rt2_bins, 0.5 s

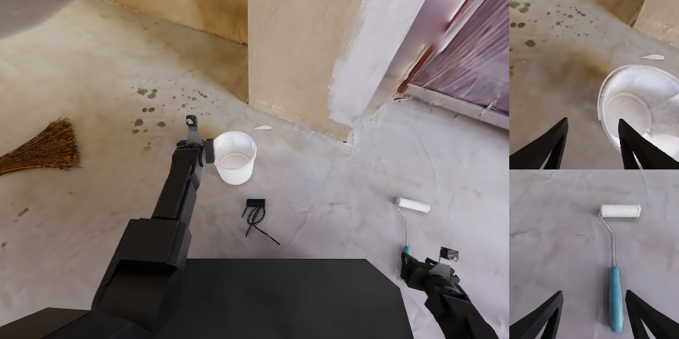R 320 -442 133, 73 -19 -66, -25 -97 1, 63. L 649 197 224, 73 3 -68, 6 -100 1, 51. Base. Camera 219 26 826, 50 0 -87, 0 -100 0

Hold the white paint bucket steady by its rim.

0 105 120 107 132 134 123 116 130 126 122 126 132 128 142 128 128 128
